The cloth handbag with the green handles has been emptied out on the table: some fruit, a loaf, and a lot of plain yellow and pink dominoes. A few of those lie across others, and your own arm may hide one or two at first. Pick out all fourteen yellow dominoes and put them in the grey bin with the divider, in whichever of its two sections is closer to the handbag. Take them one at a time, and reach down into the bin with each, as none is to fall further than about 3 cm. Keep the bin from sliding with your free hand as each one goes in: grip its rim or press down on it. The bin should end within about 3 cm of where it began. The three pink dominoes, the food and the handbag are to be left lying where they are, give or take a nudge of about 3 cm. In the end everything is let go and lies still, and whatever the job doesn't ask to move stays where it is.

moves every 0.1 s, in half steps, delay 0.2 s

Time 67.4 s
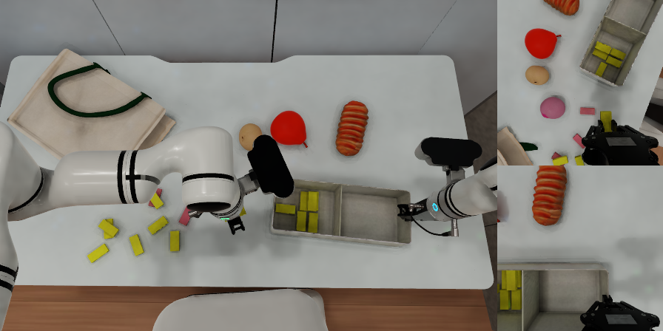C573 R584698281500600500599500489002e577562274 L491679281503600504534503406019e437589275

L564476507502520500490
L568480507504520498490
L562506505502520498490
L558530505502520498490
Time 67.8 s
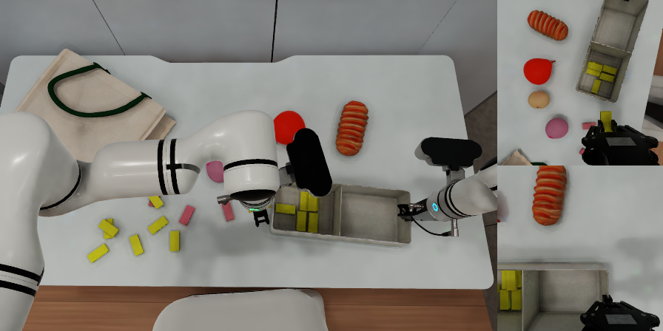C573 R584698281500600500599500489002e577562274 L505673284504600506518505402019e449587275

L542552503502520500490
L530562500502520500490
L520568500502518500490
L516570499502520500490
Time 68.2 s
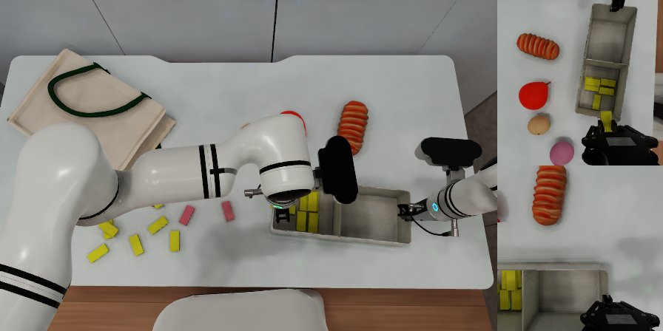C573 R584698281500600500599500489002e577562274 L514680286506600507505507400019e457589273

L510568499502518500490
L506560498500514500490
L502536496500508500490
L502532496
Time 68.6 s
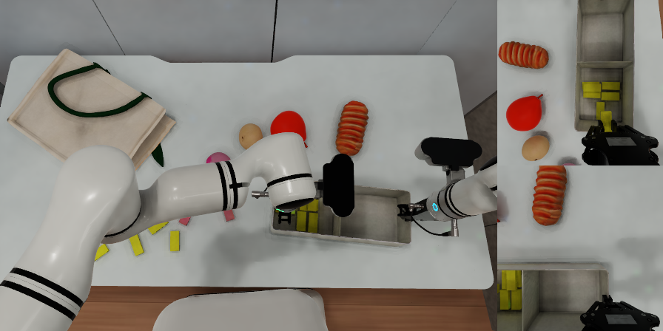C573 R584698281500600500599500489002e577562274 L517694288508599508491509401019e461596269

L504534498
L500528496e514500495
L500522496e512496497
L504518500
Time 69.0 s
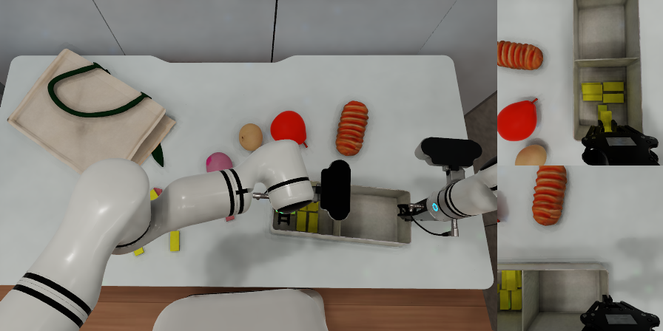C573 R584698281500600500599500489002e577562274 L517700288508599509490509401019e463599267

L502518500
L502516494
L500516496
L500514496
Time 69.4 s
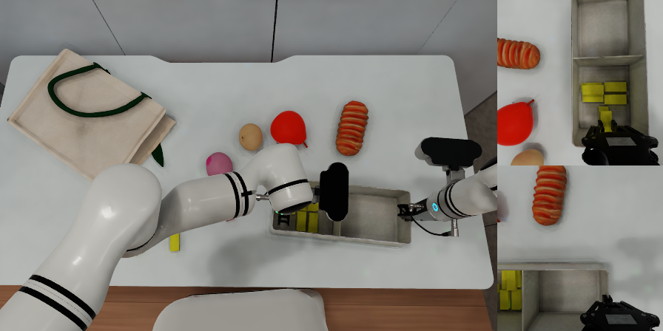C573 R584698281500600500599500489002e577562274 L518703288508599509490510401019e465599266

L500514496
L500516496
L500510494
L501504492e506492500
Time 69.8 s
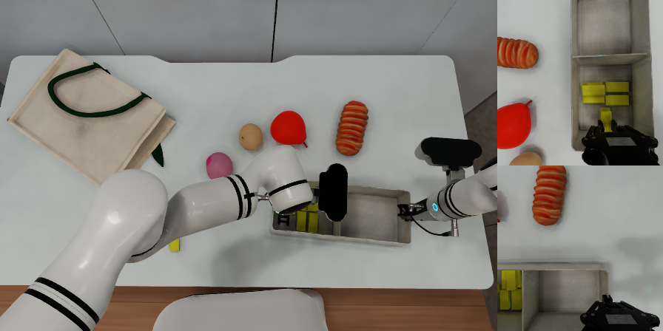C573 R584698281500600500599500489002e577562274 L518705289508599509490510401019e466600265

L500502496e506490502
hold
hold
hold
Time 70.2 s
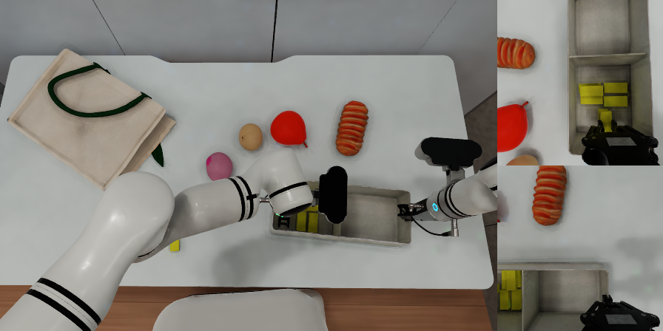C573 R584698281500600500599500489002e577562274 L518706288508599508490509401019e467600265

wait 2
L498500500500500500514
L500500500500500500514
L500498500500500500512
L500496498
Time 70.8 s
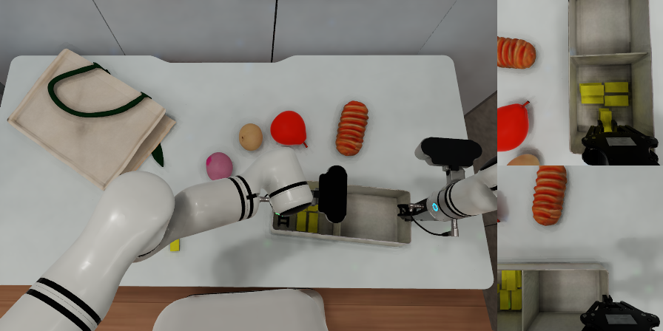C573 R584698281500600500599500489002e577562274 L518706288508599508490509401029e467600265

L500480496498496500500
L496464498500494500500
L494434500500480500500
L488412499498470500500e477432536
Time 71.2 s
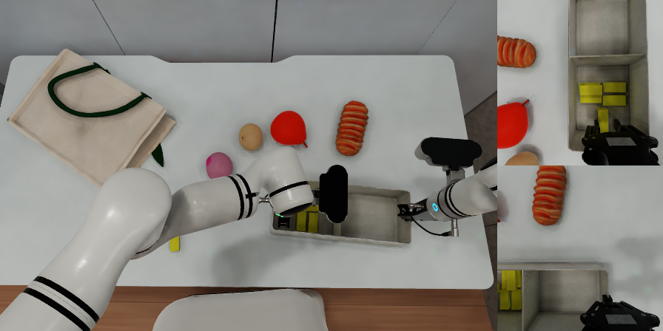C573 R584698281500600500599500489002e577562274 L518704287507599508492508401032e466598266

L466420497500466500500e459434539
L442436493500466500500
L429468490498466500500
L424490494498464500500
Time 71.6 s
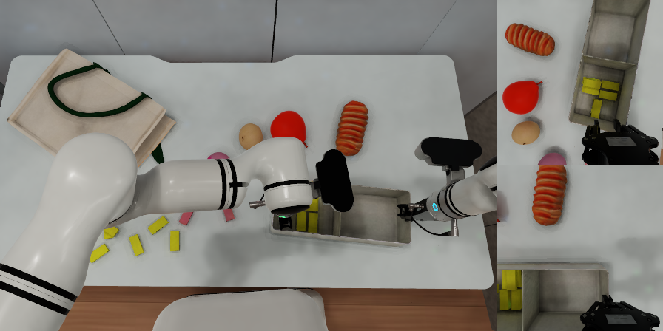C573 R584698281500600500599500489002e577562274 L514689284506600507514506401032e459588272

L425508488498464502500
L427512488498464502500
L429518486498464500500
L431522486498462500500
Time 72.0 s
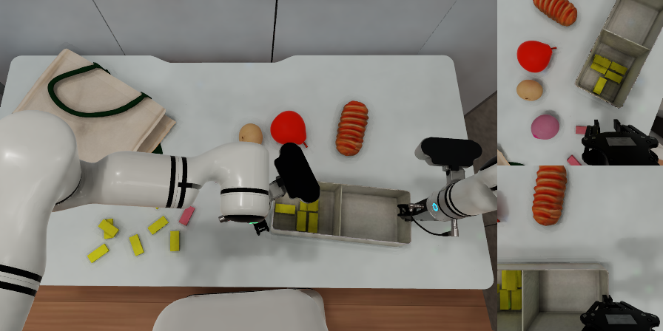C573 R584698281500600500599500489002e577562274 L500688281504600507540505408032e447585276

L431524484498462500500
L433524485498464500500e435534487
L431526484496464500500e431540481
L431528481496462500500
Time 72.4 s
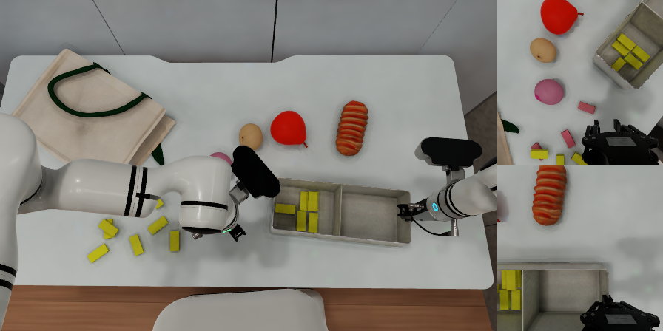C573 R584698281500600500599500489002e577562274 L484692278502600507565504425032e434589275

L431526482496462500500
L431526482496464500500
L433526485498462500500
L441526483498464500500e443534461
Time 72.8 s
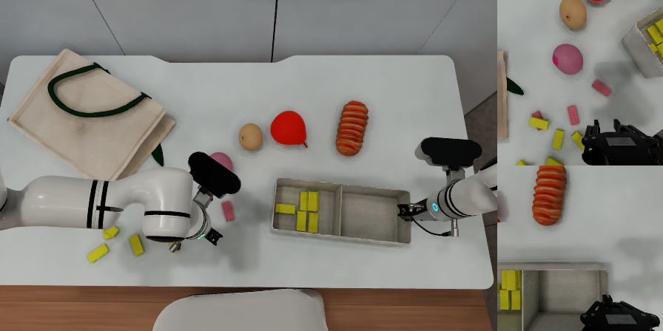C573 R584698281500600500599500489002e577562274 L473697275501600504582502442032e423594271

L463516489498478500500e460530469
L469514489496476500500
L471514492498470500500
L474512494498478500500
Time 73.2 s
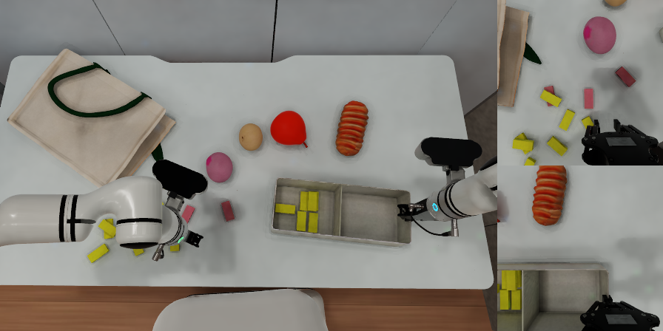C573 R584698281500600500599500489002e577562274 L463701272500600503592501461032e413598266

L480510494498478500500
L482508497498474500500
L480508496498478500500
L484508499498476500500e484516479
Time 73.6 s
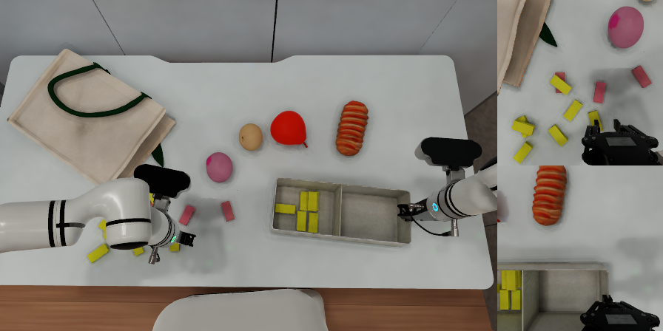C573 R584698281500600500599500489002e577562274 L458703271500600502598500478032e409600263

L486510499500474500500e488520479
L489510493498476500500
L494510494498482500500
L498512498498484500500
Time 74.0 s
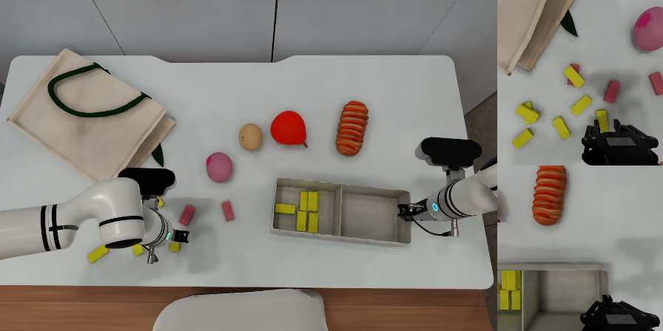C573 R584698281500600500599500489002e577562274 L455705271500600501600500496032e407603259

L500510498500492500500
L502504498
hold
L502500496
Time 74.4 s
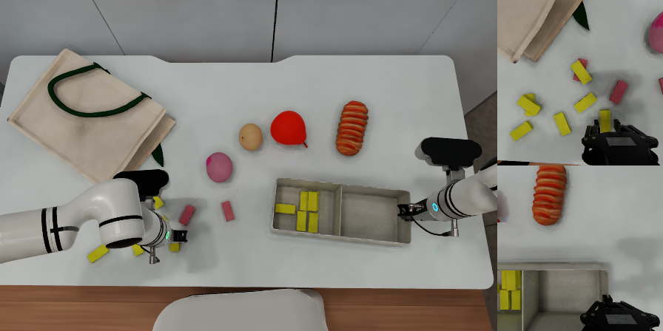C573 R584698281500600500599500489002e577562274 L454707270499600500600501504032e407605258

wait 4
L502506500498498498500
L502512500
L502512500500496500500
L502512500
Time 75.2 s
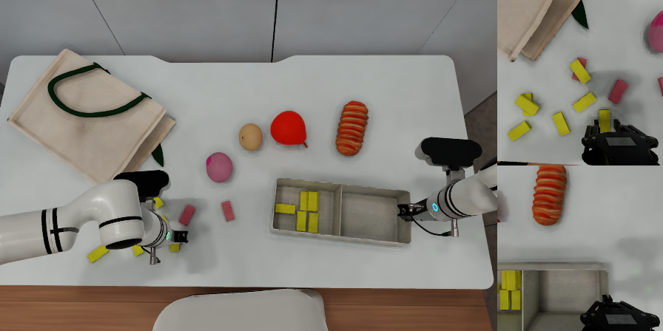C573 R584698281500600500599500489002e577562274 L454707270500600500600500505032e406605258

L500514500
L498516502
L500510500
hold
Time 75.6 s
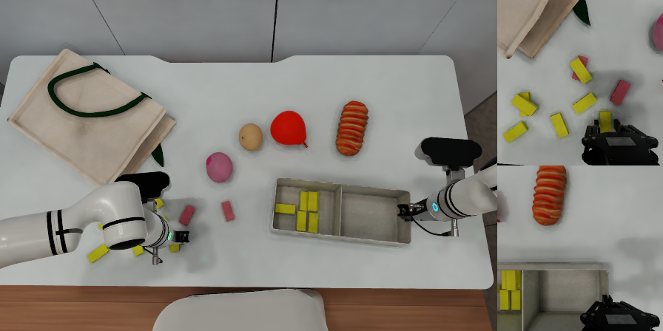C573 R584698281500600500599500489002e577562274 L455710270500600500600500506032e407606257

hold
hold
L500500502500500500468
L500500502500500500468
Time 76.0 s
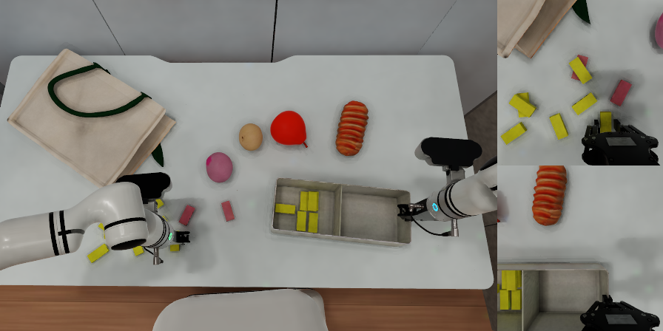C573 R584698281500600500599500489002e577562274 L455711270500600500600500506032e407607257

L500500500500500500480
L500498500500500500482
L504482500500500500482
L506464500500500498482
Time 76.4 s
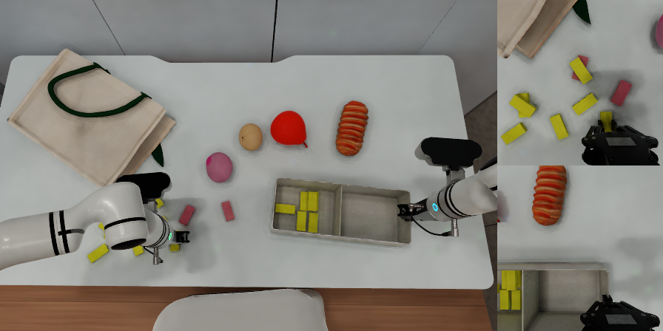C573 R584698281500600500599500489002e577562274 L455711270500600500600500506019e407606257

L529448508500502496490
L549442512500504496490
L565448513500506494490
L565458509501504492490
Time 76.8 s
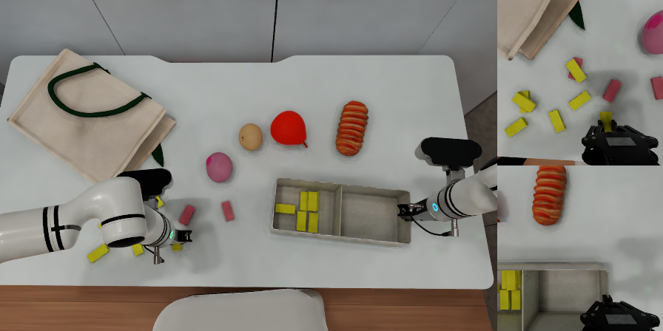C573 R584698281500600500599500489002e577562274 L460702271502600500600498505019e409604260

L540478505e519506508
L540480505498504496490e523508508
L550478504498504496490
L567472509501504492490
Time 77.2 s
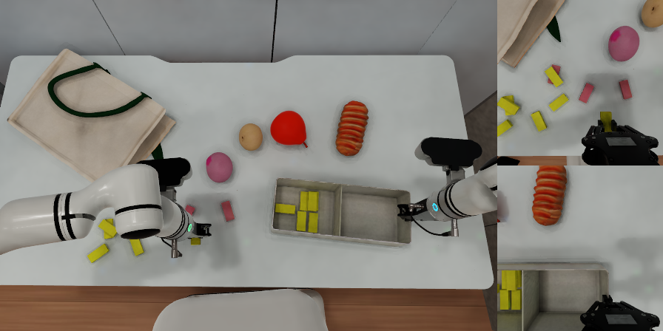C573 R584698281500600500599500489002e577562274 L469696272506600499600494503019e413603263

L565474509498504494490
L565476511498504494490
L567476509501506492490
L567478509501506492490
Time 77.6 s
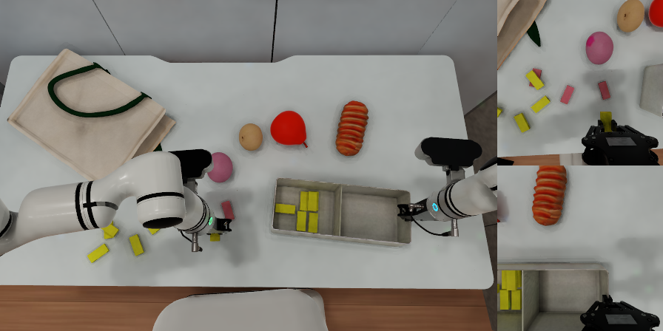C573 R584698281500600500599500489002e577562274 L481691274510599498599490501019e421603267

L567480509498504494490
L569480510498504494490e550506506
L569480510501506492490e550506504
L568488507501504492490
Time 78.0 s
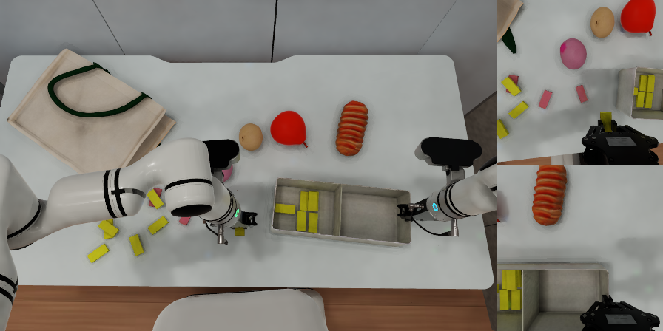C573 R584698281500600500599500489002e577562274 L497687277516599498599484498019e431602270

L569488510500504494490
L572494508498504494490
L574498506499506492490
L570508504499504492490
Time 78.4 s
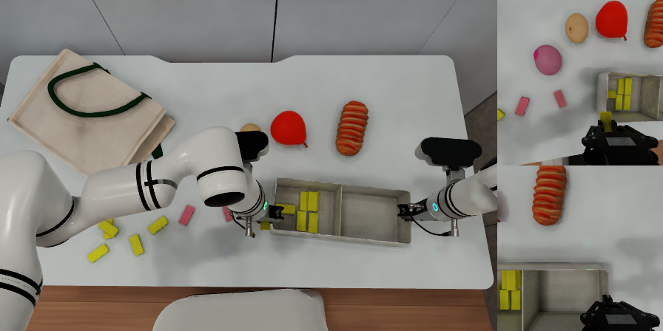C573 R584698281500600500599500489002e577562274 L508685279520598497598480496019e440602270

L570514504499504492490
L564528501499504492490
L560536499499504492490
L546544496498504494490
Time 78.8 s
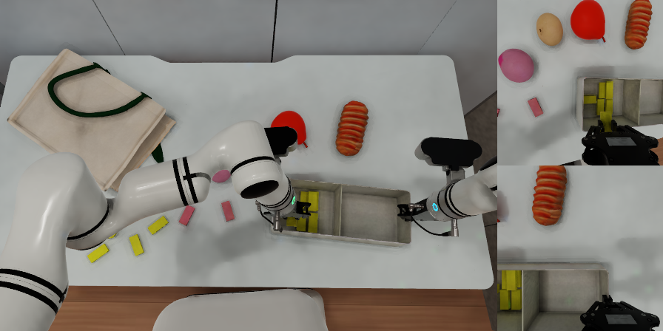C573 R584698281500600500599500489002e577562274 L523688281526597496596474493019e451603269

L539542495498504494490e531504488
L523526494e518496497
L516522497500500496490
L512528499
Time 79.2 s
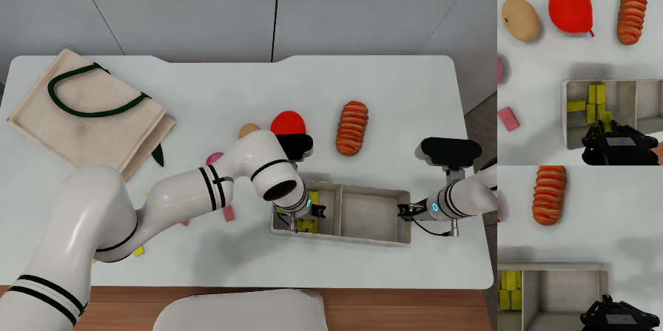C573 R584698281500600500599500489002e577562274 L530696280529595495595470491019e458605266

L506524496
L506518496
L508516497e514494499
L508514497e514490501
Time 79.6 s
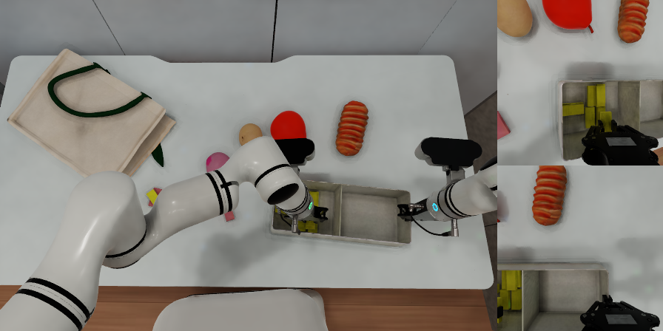C573 R584698281500600500599500489002e577562274 L532701280530595495595469490019e460606264

L508510501
L506512500
L504512496
L506510496
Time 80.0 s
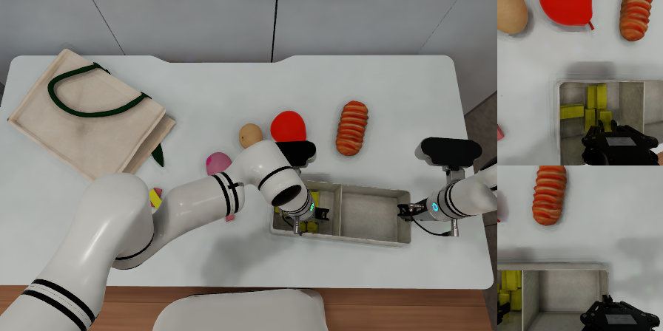C573 R584698281500600500599500489002e577562274 L533703280530595495595469491019e462605264

L506510498
L506506498
L504502498
hold
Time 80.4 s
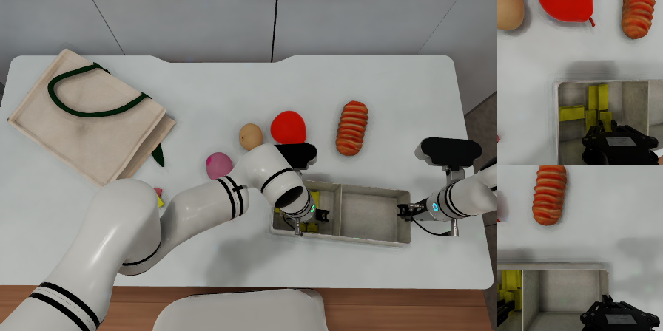C573 R584698281500600500599500489002e577562274 L534706280530595495595469490019e464606262

hold
hold
L502498500500502500514
L500498500500502500514
L498498500500500500512
